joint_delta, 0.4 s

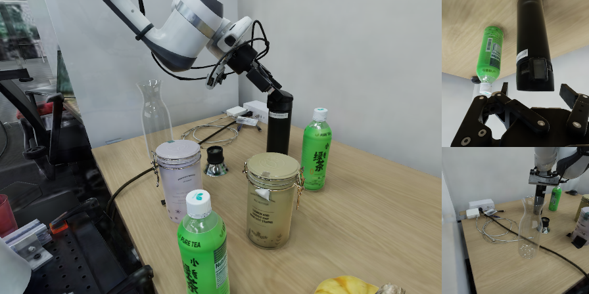R joints 59 37 -58 -119 -36 160 97, 681 -24 217, 44 -58 -69, 79 61 0, 88. Camera 126 -414 394, 58 68 -44, 74 -67 -5

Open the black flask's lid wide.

R487502512510513496484501
